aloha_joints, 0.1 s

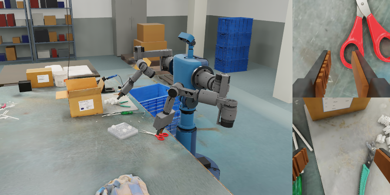R joints -3 80 -93 -131 -102 -82, 473 -215 114, 58 -28 -76, -35 -93 8, 68. L joints -5 22 -115 -99 76 14, 367 331 52, 14 -28 -95, -88 -48 1, 21. Camera 942 1678 811, -32 -88 -34, -94 34 0
[-0.095, 0.392, -2.004, -1.725, 1.326, 0.251, 0.30, -0.050, 1.389, -1.627, -2.294, -1.775, -1.437, 1.00]

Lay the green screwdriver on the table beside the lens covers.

[-0.095, 0.392, -2.004, -1.725, 1.326, 0.251, 0.29, -0.185, 1.537, -1.587, -2.411, -1.751, -1.401, 1.00]
